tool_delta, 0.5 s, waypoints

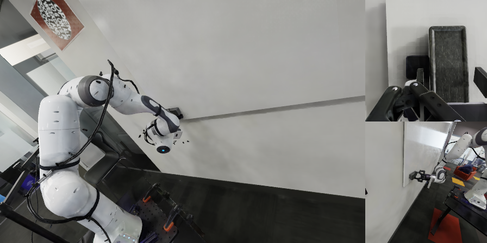R -355 481 1037, 8 -2 100, 3 -100 -2, 64. Camera 829, -26 47 85, 88 48 0

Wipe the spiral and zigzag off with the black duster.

R500500499501500500519
